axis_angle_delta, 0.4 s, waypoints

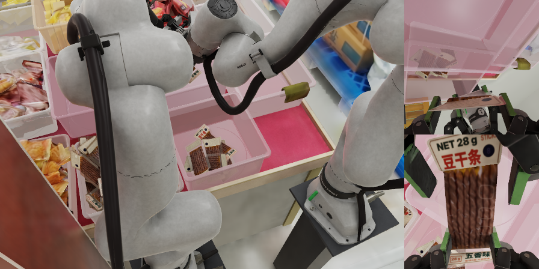R 492 8 304, 41 13 -90, 50 -86 10, 51. L 539 40 340, -31 -43 -85, 37 -88 31, 80. Camera -283 304 1113, 53 -24 -82, -41 -91 0

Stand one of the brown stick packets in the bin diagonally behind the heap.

right position: 0.0 0.0 0.0; gripper: 1.2
left position: -0.3 0.0 -0.4; rotation: -0.26 -0.92 -0.27 2.1; gripper: 1.9
